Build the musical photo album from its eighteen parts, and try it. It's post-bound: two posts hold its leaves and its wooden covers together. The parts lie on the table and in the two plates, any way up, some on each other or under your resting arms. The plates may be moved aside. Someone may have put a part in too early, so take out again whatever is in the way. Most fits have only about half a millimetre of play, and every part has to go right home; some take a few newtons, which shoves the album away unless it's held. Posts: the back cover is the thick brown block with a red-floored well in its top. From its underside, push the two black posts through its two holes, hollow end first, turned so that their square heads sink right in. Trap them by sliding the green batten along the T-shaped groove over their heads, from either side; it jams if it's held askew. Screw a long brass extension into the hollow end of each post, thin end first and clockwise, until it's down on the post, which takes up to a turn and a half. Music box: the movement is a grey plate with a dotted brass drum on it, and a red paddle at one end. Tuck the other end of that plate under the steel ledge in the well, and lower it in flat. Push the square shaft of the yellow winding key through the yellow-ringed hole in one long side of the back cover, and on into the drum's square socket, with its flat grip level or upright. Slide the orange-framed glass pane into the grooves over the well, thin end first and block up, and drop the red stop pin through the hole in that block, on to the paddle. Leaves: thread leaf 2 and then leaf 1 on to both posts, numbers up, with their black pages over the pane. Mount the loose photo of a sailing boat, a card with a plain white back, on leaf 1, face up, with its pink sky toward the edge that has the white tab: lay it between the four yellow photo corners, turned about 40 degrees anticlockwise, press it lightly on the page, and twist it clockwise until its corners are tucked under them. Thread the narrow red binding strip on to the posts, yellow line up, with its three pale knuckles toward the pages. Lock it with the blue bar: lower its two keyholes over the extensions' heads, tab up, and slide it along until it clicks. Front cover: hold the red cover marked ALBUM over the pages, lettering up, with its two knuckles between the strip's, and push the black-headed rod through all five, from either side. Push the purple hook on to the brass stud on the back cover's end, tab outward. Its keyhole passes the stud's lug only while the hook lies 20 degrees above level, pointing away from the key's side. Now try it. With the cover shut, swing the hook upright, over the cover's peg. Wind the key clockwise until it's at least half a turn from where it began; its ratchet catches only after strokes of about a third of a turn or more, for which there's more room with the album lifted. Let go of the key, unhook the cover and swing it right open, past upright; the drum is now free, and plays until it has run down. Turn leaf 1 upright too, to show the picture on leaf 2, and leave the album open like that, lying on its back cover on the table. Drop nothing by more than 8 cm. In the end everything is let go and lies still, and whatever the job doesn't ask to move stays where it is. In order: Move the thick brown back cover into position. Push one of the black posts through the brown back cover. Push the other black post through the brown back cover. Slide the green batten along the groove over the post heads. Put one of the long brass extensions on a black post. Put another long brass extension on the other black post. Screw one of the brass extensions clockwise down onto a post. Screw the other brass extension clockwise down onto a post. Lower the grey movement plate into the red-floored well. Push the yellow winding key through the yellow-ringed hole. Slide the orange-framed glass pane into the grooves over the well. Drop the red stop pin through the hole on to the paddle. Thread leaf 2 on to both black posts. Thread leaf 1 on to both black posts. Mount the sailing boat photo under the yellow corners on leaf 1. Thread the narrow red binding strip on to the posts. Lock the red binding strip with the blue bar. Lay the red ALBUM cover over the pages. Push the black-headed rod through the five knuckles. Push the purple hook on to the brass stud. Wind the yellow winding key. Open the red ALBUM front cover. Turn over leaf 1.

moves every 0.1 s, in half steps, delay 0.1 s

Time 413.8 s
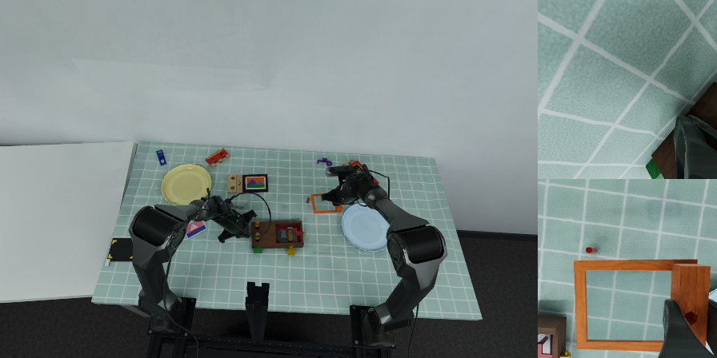C558 R567736372499596527600498508019 L492755348543590500577463552000

R486504441504514500490
R486512429504516500490
R489508447504512500490
R493508454504510500490
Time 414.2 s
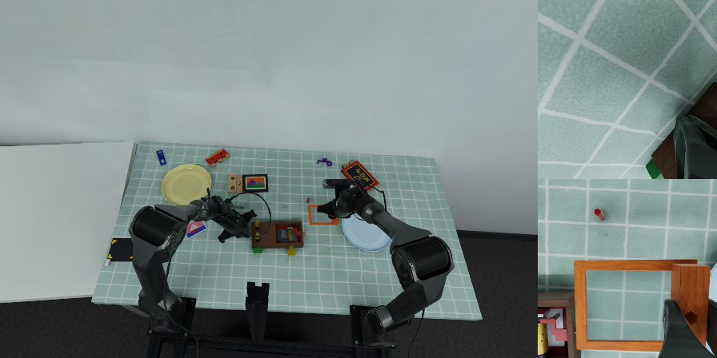C558 R564738361502596527600498500019 L492755348543590500577463552000

R496508460504508500490
R498510462502508500490
R498506474502506500490
R499506482
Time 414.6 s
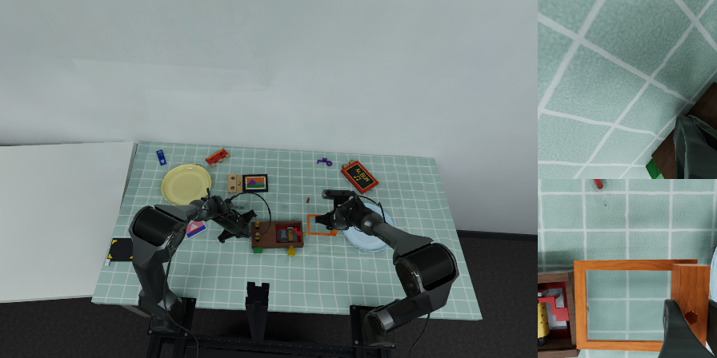C558 R563741353503597526600498496019 L492755348543590500577463552000

R499508486
R499508488
R500504492
R498504498
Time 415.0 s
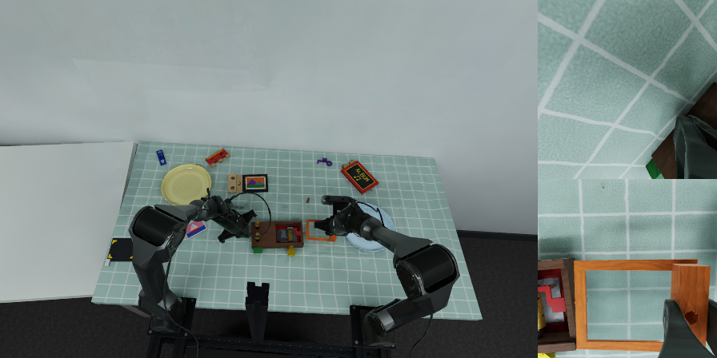C558 R563744349503597525600498494019 L492755348543590500577463552000

R498506502504502498490
R498504504
R500506504
R500510502
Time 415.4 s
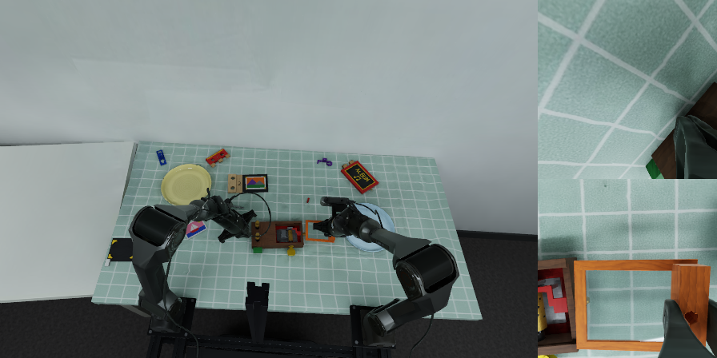C558 R562744349503596527600498493019 L492755348543590500577463552000

R500510502
R500508502
R502506502
R502504502
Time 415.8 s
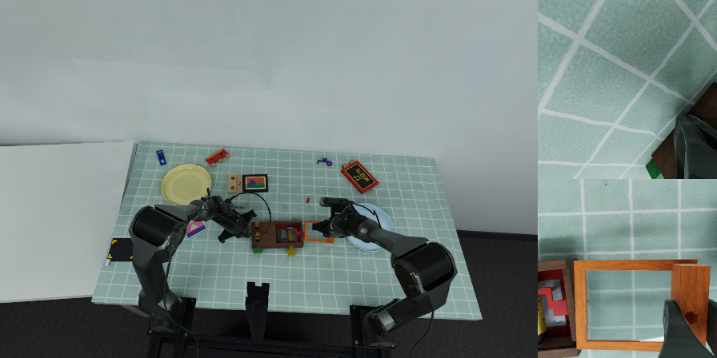C558 R561746349504596527600498493019 L492755348543590500577463552000

R504502502
R504502502
R504502502
hold
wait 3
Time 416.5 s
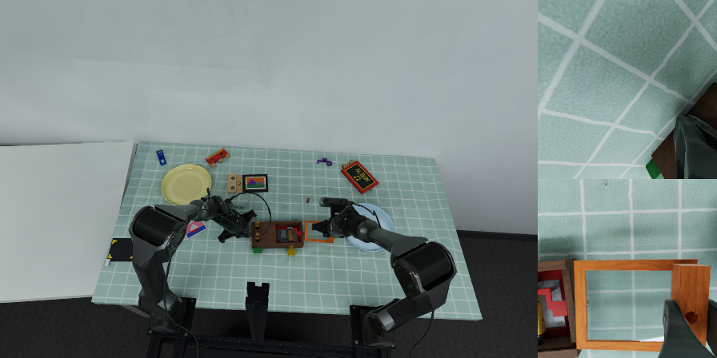C558 R562746349504596527600498493019 L492755348543590500577463552000

hold
hold
hold
R496504500
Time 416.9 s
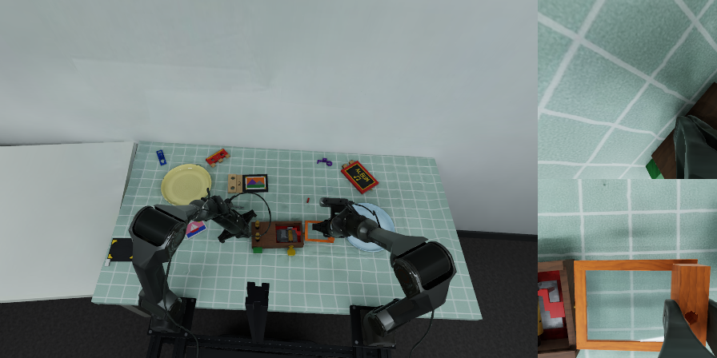C558 R562746350505596527600497493019 L492755348543590500577463552000

R490508503500498502490
R488510503
R488508503
R492508500
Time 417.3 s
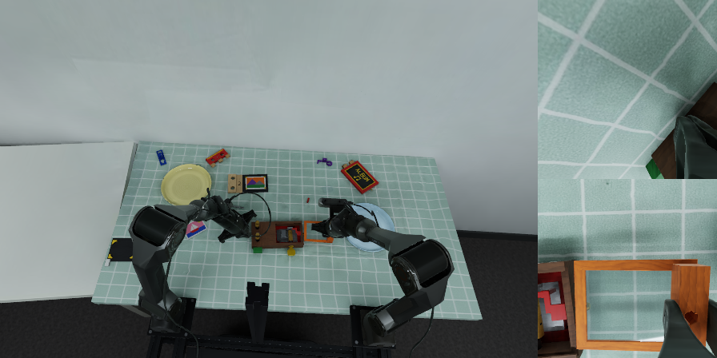C558 R561748350504596527600498494019 L492755348543590500577463552000

R496508500
R498506500
R498506500
R498506500
